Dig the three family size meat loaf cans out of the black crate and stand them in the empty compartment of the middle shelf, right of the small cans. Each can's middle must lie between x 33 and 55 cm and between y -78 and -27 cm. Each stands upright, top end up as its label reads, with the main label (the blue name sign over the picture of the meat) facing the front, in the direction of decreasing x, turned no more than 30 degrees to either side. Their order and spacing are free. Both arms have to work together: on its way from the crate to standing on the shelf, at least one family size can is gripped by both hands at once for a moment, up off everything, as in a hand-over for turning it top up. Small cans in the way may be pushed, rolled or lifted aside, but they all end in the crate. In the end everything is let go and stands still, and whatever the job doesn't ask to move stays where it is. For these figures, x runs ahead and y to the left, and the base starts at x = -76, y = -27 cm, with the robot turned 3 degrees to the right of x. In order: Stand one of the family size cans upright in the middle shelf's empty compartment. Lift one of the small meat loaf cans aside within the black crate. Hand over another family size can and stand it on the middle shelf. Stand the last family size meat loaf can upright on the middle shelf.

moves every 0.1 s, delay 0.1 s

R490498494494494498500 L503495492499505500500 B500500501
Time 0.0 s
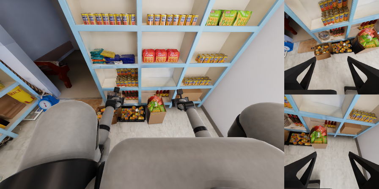C546 R581660383513567574598479503089e573606266 L442657384489565575598520497089e451605266

R481493490490489496500 L505490484497510499500
R476490488488486496500 L504489479496513500500
R479488490488486495500 L503494476495513500500
R480487491489486495500 L505494476495513500500
R480487491489486495500 L504492477496512500500
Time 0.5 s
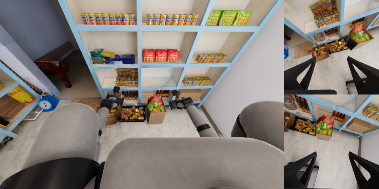C546 R571660375504580559594476526089e579602267 L446650378504568574596519478089e442604259

R480488490488486495500 L504491478496512500500
R480487490488486495500 L504491477496512500500
R480486491489486495494 L503491478496512500495
R480486492489486495494 L504491478495513500495
R480487492489486495500 L504491477495512500500
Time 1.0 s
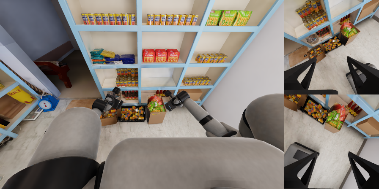C546 R559657367497592538582480554085e586593275 L450644367521571567588515456085e431598251

R482488491489487495500 L504490478496512500500
R483488490488487495500 L504492477496513500500
R482488490488487495500 L504492477496513500500
R481487492488487495500 L505490478496512500500
R479487493488487495500 L507490478496513499500
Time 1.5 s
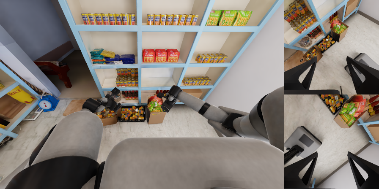C546 R549655358499599514564490576083e587579287 L453638357535575556577511437084e421591246

R475486493489486496495 L507490478496513499495
R473486493489486497495 L506491478496513500495
R474487493489486497500 L507491478496513500500
R473487493489486497500 L506491478496513499500e485478495
R473487494490486497500e470469521 L506491479496512499500e487480496
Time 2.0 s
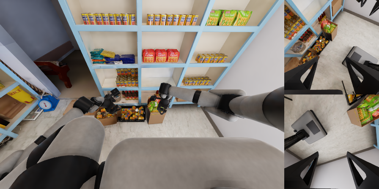C546 R539652349506599490545507589078e579565299 L457631347548577543561506421079e415583242

R476488497492488497500e472474517 L504494482496510500500
R479489497493491499500 L505496485497508500500
R485493500497494500500 L503499490498504500500
R490495500498494499500 L503498492498504500500
R491496498497494499500 L503497492498505500500e495491500
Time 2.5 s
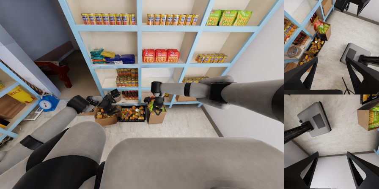C546 R531649346512597478532517593078e569556305 L459628340553578533549503413079e411577240

R489495499497494499500 L502497493499504500500
R488494500497495499500 L502498493499504500500
R490495500497495499500 L503499492498504499500
R490495500498494500500 L503498493498504499500
R490496500498495500500 L502497494499503500500e496491501
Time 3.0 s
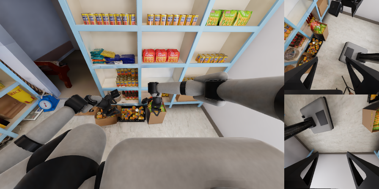C546 R528648344516595472526523594078e564554306 L459626337555579528544501410079e410575239

R493496501499497500500 L502499496e496491501
R495497502 L501501498
R497497502
R497497502
R497498502
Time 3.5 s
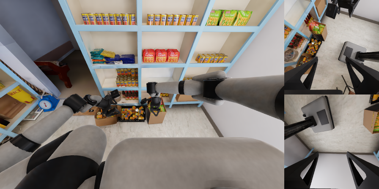C546 R527648343517594471524525594078e563553307 L460625336556579526541500409079e409573239

R497498502
R497498502
R498498501
hold
hold
hold
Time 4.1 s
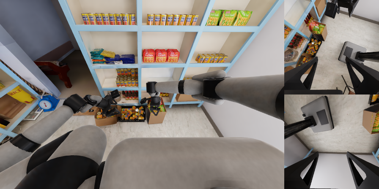C546 R526647344517594471523524594078e563553307 L460625336556579526541500409079e409573239

R500507500e499507500 L500507500e500506501
R500514500e499514500 L500514500e500513501
R499520497e499519500 L498517501e499519501
R499521496e500520501 L496516504e497521502
R499522499e500522502 L497519503e496524503
R500522500e500523501 L499523500e497524502
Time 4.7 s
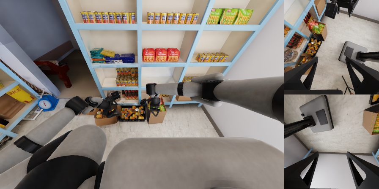C547 R528651346518594472522524595078e564556309 L462629337556579527542501409079e412576239

R499522499e500521502 L498520501e496523502
R499522499e501522502 L497520502e496525503
R500522500e501523502 L499523500e496525502
R500522499e501521502 L499520501e496524503
R500522499e501522502 L497520502e495525503
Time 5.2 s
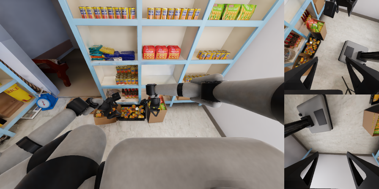C546 R530648339518594472523524594078e565554302 L464627331556579525541500409079e412573234

R500522500e501523502 L498523500e496526502
R500523500e501523501 L499524499e497525502
R500522499e501522501 L500521500e497524502
R501522500e501522502 L498520501e496525503
R501522500e501522501 L499523500e497525502
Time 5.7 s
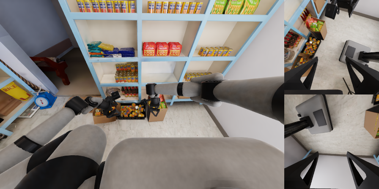C546 R534652342518594471523524594078e570557304 L468630334556579526541501409079e417577237

R500521499e501521502 L499520500e496524502
R501523500e501523502 L498520502e495525503
R501523500e501523501 L499523500e496525503
R500523500e501523501 L500524499e497524502
R501521499e501521501 L499520500e497523502
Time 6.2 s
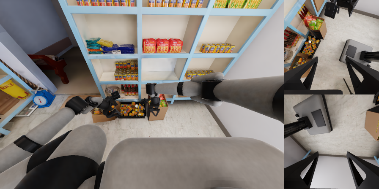C546 R531652344518594471522525594078e566557307 L465631336556579525541500409079e414577239

R501522500e501522501 L497519502e496524502
R500522501e501523501 L499523500e497525502
R501522500e501522501 L499521500e497524502
R501522500e501522502 L498520502e496525502
R500522501e501522501 L499523500e497525502
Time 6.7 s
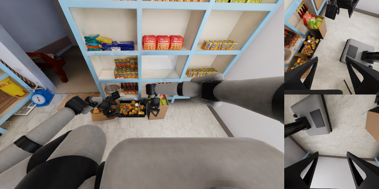C546 R531648345518594471522524594078e566554307 L465626337556579526541501409079e414573240

R501522500e501521501 L499521500e496524502
R501523500e501522502 L497520502e496525502
R501522501e501523501 L499524500e496525502
R501521500e501521502 L499521500e496524502
R500522500e501522502 L497520502e495525502
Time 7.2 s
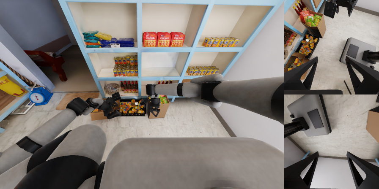C546 R527650349518594471523524594078e563556312 L462629341556579525541500409079e410575244

R500522500e501523502 L498523500e496525502
R500523500e501523501 L499524499e497525502
R501522499e501522501 L499520500e496523502
R501522500e501522502 L498520501e496525502
R500522500e501523501 L499523499e497525502
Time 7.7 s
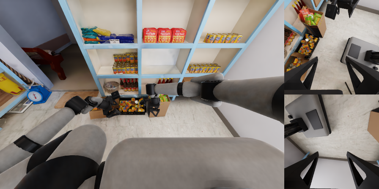C546 R532647345518594472522525595078e568552308 L466625337556579527542501409079e416572239

R500521499e501522501 L500521500e496524502
R501522500e501522502 L498520502e496525503
R500522500e501522502 L499523500e496525502
R501521499e501521502 L499520501e496524502
R501523500e501523502 L498520502e495525503
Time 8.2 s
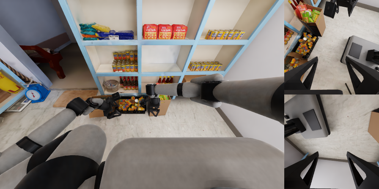C546 R532649344518594472521524595078e568555307 L466628336556579526542500409079e416574238

R501523501e501523502 L499523500e496525502
R500523500e501523501 L499523500e497525502
R501522499e502521501 L499521500e497524502
R501522500e501522502 L497520502e496525502
R501522501e501522501 L499523500e497525502
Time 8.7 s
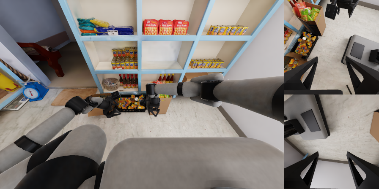C546 R529648344517594471523525594078e564554307 L463627337556579526540501409079e411573240

R501521499e501521501 L499520500e496524502
R501522500e501523502 L497520501e495525502
R501522501e501523501 L499524499e496525502
R501523500e501523501 L500526498e497525502
R501522499e501522501 L499521500e497523502
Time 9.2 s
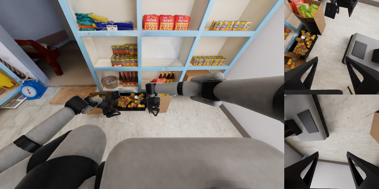C546 R527642347518594472522524595078e563548309 L462621338556579526541500409079e410568241

R501523499e501523501 L497519503e496524503
R501523500e501523501 L499523500e497525502
R502522499e501521501 L499520500e497524502
R502522500e501522502 L497520502e496525502
R502516501e501516501 L499517500e497519502
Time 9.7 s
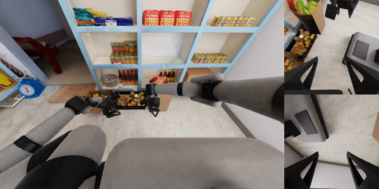C545 R527649343517594471522525594078e563554306 L461627336556579526541501409079e410574238

R502510500e501509501 L499509500e496512502
R501505500e501505502 L497502503e495508503
R502505502e501506502 L499507500e496508503
R500505501e501505501 L500508498e497507501
R500504500e501504501 L498504501e497506502
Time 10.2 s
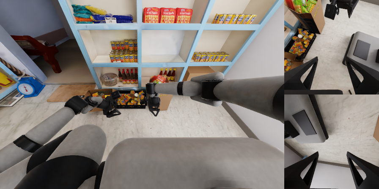C546 R532648346517594471522525594078e568554309 L466627338557578526541500409079e415574240

R501505500e501505501 L498504501e497506502
R502505500e501505501 L498503501e497507502
R501504500e501505501 L498503501e496507502
R501504501e501505502 L498503501e496507502
R501504501e501505502 L498503502e496508502
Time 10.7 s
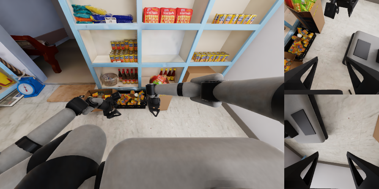C546 R532650346518594472522524595078e568555308 L467628337556579526541500409079e416574240

R501505500e501505502 L497503502e495508503
R501505499e501505502 L497503502e495508503
R501505501e501506502 L498507500e496508503
R500505500e501505501 L500508498e497507501
R500503500e501503501 L498503500e497505502
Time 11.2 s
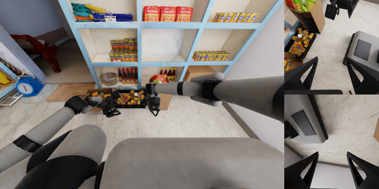C546 R530645344518594471521525594078e566550307 L465623335556578526542500409079e415570238

R501502501e501502501 L498502501e497504502
R502502500e501502501 L498501501e497504502
R502502500e501502501 L498501501e497504502
R502502500e501502501 L498501501e497504502
R500502499
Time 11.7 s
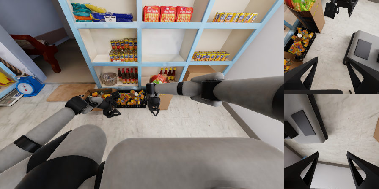C546 R530645344518594471521525595078e566550307 L465624335556579526542500409079e415570238

R501502500
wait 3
B505501500
B509503500
B514505500
B517506500
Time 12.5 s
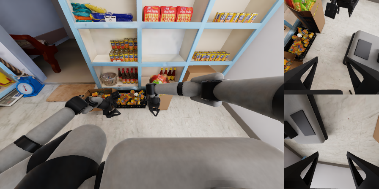C546 R529647344517594472523524594078e564552307 L463625336556579525541500409079e412572240

B519507500
B519507499
B519507499
B519507500
B518507500
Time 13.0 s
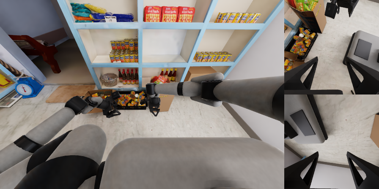C546 R532648345517594471523524594078e567553307 L466626337556579525541500409079e414573241

B518507500
B518506500
B518506500
B519506499
B519507499
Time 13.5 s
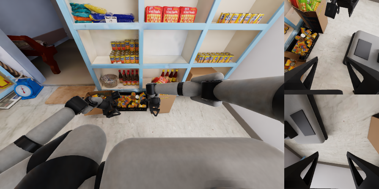C546 R529648346517594472523524594078e564553308 L463626338556579525541500409079e412573241

B519507500
B518507500
B518507500
B518507500
B518507500
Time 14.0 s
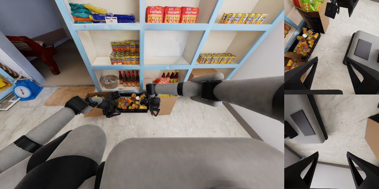C546 R528648345517594472523524594078e563554308 L461627337556579526541500409079e411573240

B519507499
B519507499
B519507500
B519507500
B518507500
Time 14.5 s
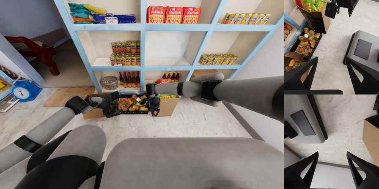C546 R533647341517594471523524594078e569552304 L467625334556579525540500409079e416572237

B518507500
B518506499
B518506499
B518506500
B519507500
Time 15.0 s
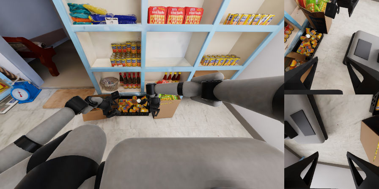C546 R526648339517594471523524594078e562553302 L460626332556579525541500409079e409573235

B519507499
B519507500
B519507500
B518507499
B518507499
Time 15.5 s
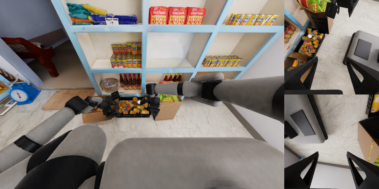C546 R528650346517594471523524594078e564556308 L462629338556579525541500409079e411575241

B518507500
B518507500
B518507500
B518507500
B519507499
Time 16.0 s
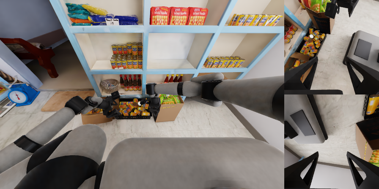C546 R529649346517594471523524594078e564555308 L463628338556579525541500409079e411574241

B519506499
B519506500
B519506500
B518507499
B518507500
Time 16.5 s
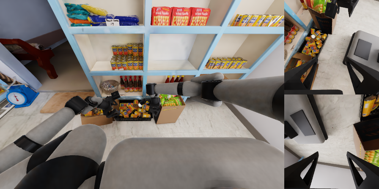C546 R529646345517594472522524594078e565552307 L463625337556579526541500409079e412571240

B518507500
B518507500
B518507499
B518507499
B519507500
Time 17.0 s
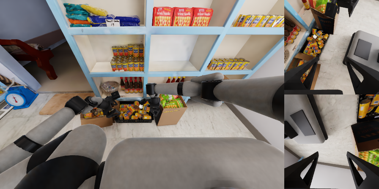C546 R527646346517594472523524594078e563551309 L461624338556579526541500409079e410571241

B519507500
B519507499
B518507499
B518506500
B518506500
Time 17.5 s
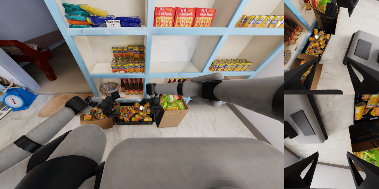C546 R525647344517594472523524594078e561552306 L459625336556579526541500409079e408572239

B518506500
B519507500
B519507499
B519507499
B518507500
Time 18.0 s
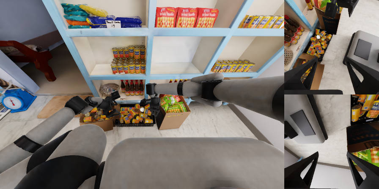C546 R530647345517594471523524594078e565553307 L463626338556579525541500409079e412572241

B518507500
B518507500
B518507499
B519507499
B519507500
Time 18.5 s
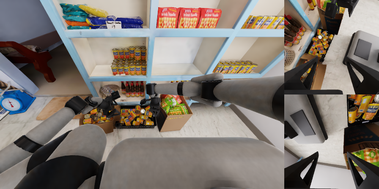C545 R529644347517594471524524594078e564550309 L463623341557579525539500408079e411569244

B519507500
B518507500
B518506500
B518506499
B518506499
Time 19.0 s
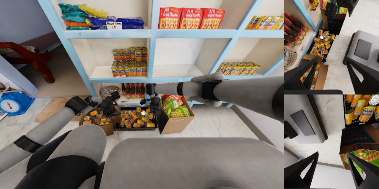C546 R529646345517594471524524594078e564551307 L463624338556579525540500408079e411571242

B519507500
B519507500
B519507499
B518507499
B518507500
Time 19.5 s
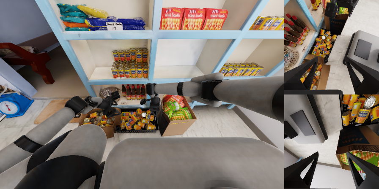C546 R530643346517594472522524594078e565549309 L464622338556579526541500409079e413568241

B518507500
B518507500
B519507500
B519507499
B519507499
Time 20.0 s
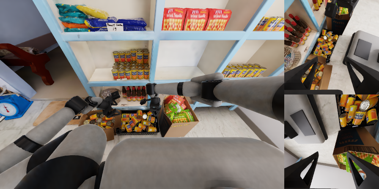C546 R528648344517594471523524594078e564553306 L462626337556579525540500408079e410573240

B518507500
B518507500
B518506499
B518506500
B519506500
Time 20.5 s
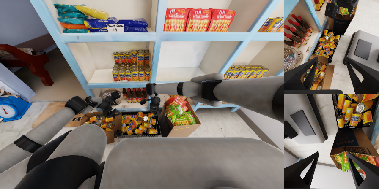C546 R530645347518594472521524595078e566550310 L464623339556579526542500409079e414570241

B519507499
B519507499
B518507500
B518507500
B518507500
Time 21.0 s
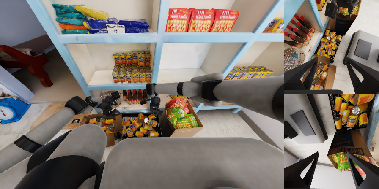C546 R527649345517594472523524594078e562554307 L461627337556579526541500409079e410574240

B518507499
B519507499
B519507500
B519507500
B518507499
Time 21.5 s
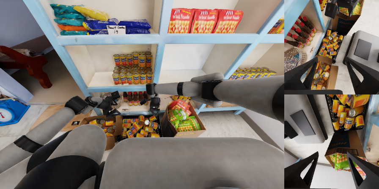C546 R526646345517594472523524594078e562552307 L460625337556579526541500409079e409571240

B518507499
B518507500
B518506500
B519506500
B519506500
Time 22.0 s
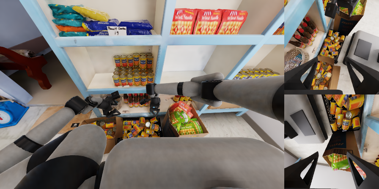C546 R529644347518594472522524595078e565550310 L463623338556579526542500409079e413569241

B519507499
B519507499
B518507500
B513505500
B509504500
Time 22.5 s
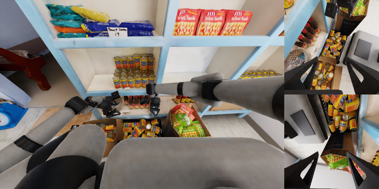C546 R529648344517594472523524594078e565554306 L463627336556579526541500409079e412573238

B504502500
hold
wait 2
R500508500e499508500 L500508500e500507500
R500515500e499515500 L500515500e500514500
R500520498e499519501 L501518499e499519501
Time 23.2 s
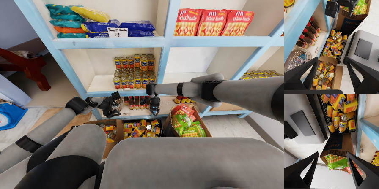C545 R529647346518594472522524595078e565552308 L462626337555579526542500409079e413572240

R498520496e499519502 L501516501e496521502
R496520499e499521502 L501519501e496524502
R497521501e499522502 L503522499e496525502
R496521499e499521502 L502519499e496524502
R497521499e500522502 L500519501e495525502
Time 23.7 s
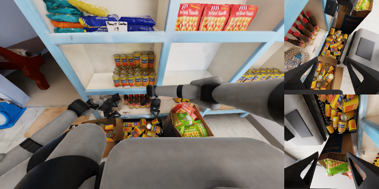C546 R529647344517594472524524594078e564553306 L462626337556579526542500409079e412571239

R497521500e500522502 L503523499e496525502
R498522499e500522502 L503525497e497524502
R498521499e500521502 L502520499e496523501
R498521500e500522502 L500519501e496524502
R499521500e500522502 L502523499e497524502
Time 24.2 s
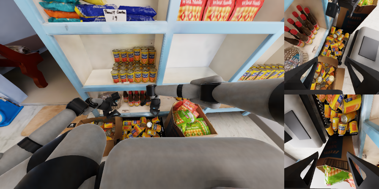C546 R533651342517594472523524594078e568556304 L466629334556579526542500409079e416575237

R498520498e500520502 L502520499e496523502
R498521499e500521502 L500520501e495525502
R499522500e500522502 L501523499e496525502
R498522500e499522501 L502524498e497524502
R498521499e500521502 L502520499e497523502
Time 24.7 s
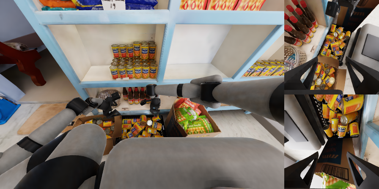C546 R531651344517594471523524594078e566556307 L464629336556579526542500409079e415575239

R499522500e500522502 L501520501e496524502
R500522501e500522501 L502523499e497524502
R499521500e500521502 L501520499e496523502
R498521501e500522502 L500520501e496524502
R499521501e500522502 L502523499e497525502
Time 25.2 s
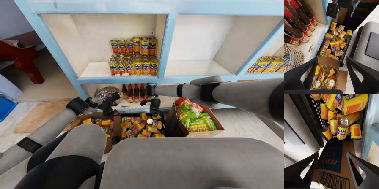C545 R531650349517594471523524594078e566555311 L463628341555579527542501409079e415574243

R498520499e500520502 L502521499e496524502
R498521499e500521502 L500520501e495524502
R499522500e500522502 L502523499e496524502
R498521500e500521502 L501520499e496524502
R498521500e500522503 L500519501e495525502
